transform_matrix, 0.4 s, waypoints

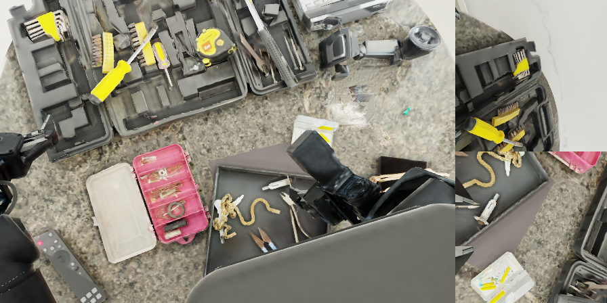R 221 -125 86, 37 18 -91, 48 -88 2, 46. L 457 317 142, 77 -25 -58, -28 -96 4, 107. Camera 159 40 903, 19 -5 -98, -27 -96 0
right matrix: 0.798 0.477 0.367 0.221 0.442 -0.879 0.182 -0.125 0.410 0.017 -0.912 0.086; gripper: 0.046
left matrix: 0.565 -0.283 0.775 0.457 -0.133 -0.958 -0.253 0.317 0.814 0.040 -0.579 0.142; gripper: 0.107

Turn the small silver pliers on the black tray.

right matrix: 0.815 0.515 0.265 0.194 0.491 -0.857 0.156 -0.100 0.308 0.003 -0.951 0.054
